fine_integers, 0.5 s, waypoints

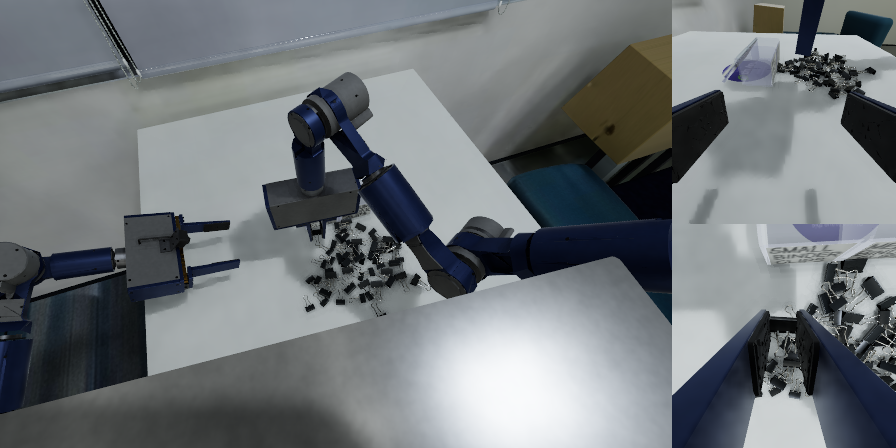R 450 -55 82, 9 -1 -100, -1 -100 0, 18. L 464 124 85, 12 -93 -35, -99 -12 0, 86. Base. Head -14 58. Camera 117 -14 655, 51 -13 -85, -24 -97 0
44996,-5503,8246,31333,-151,1442,1787,46389,12403,8541,15737,-13958,10927,8600,0,0,0,-2448,10112

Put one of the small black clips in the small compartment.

53208,-8278,8299,31281,545,2545,518,46396,12416,8526,15754,-13950,10923,8600,-17,17,-6,-2438,10103
